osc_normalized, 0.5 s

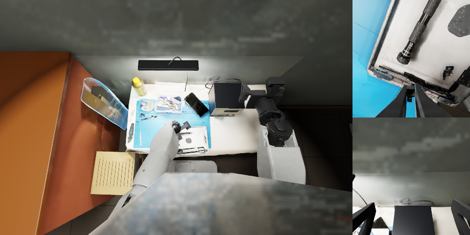R 445 -234 482, 93 2 -37, 1 -100 -1, 89. L 319 77 52, -1 0 -100, -87 -49 1, 10. Base. Head 0 75. Camera 159 59 1072, 26 0 -97, 0 -100 0

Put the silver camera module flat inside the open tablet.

[0.000, 0.000, 0.000, 0.000, 0.000, 0.000, -0.98, -0.112, -0.163, -0.004, 0.017, 0.001, -0.198, 0.90, 0.000, 0.000, 0.000, 0.000, 0.000]
